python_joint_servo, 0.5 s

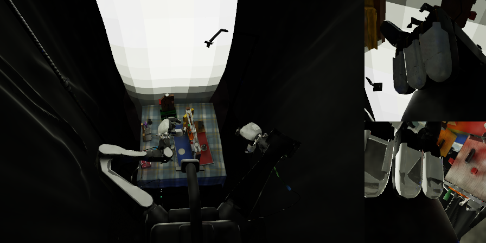R joints -95 -23 50 9 72 -40, 362 -324 124, -6 46 -89, -94 -33 -11, 85, tips 37 131 72, 41 19 87, 26 79 3, 39 82 -12, 57 74 -22. L joints 32 -74 46 105 79 -117, 467 14 140, 46 -88 -13, 88 47 -6, 36, tips 22 -103 81, 24 -45 86, 19 -76 14, 35 -76 4, 52 -75 -7. Camera -126 46 1162, 52 -3 -85, -4 -100 1
right.servo_j([-1.664, -0.400, 0.876, 0.153, 1.264, -0.706])
right.gripper.move(0.085)
right.move_thumb(0.037, 0.131, 0.072)
right.move_index(0.041, 0.019, 0.087)
right.move_middle(0.026, 0.079, 0.003)
right.move_ring(0.039, 0.082, -0.012)
right.move_little(0.057, 0.074, -0.022)
left.servo_j([0.561, -1.294, 0.804, 1.838, 1.379, -2.034])
left.gripper.move(0.036)
left.move_thumb(0.022, -0.103, 0.081)
left.move_index(0.024, -0.045, 0.086)
left.move_middle(0.019, -0.076, 0.014)
left.move_ring(0.035, -0.076, 0.004)
left.move_little(0.052, -0.075, -0.007)

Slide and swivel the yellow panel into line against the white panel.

right.gripper.move(0.088)
right.move_thumb(0.037, 0.130, 0.072)
right.move_index(0.041, 0.020, 0.087)
left.servo_j([0.559, -1.350, 0.873, 1.849, 1.438, -2.048])
left.gripper.move(0.026)
left.move_thumb(0.023, -0.101, 0.081)
left.move_index(0.024, -0.048, 0.086)
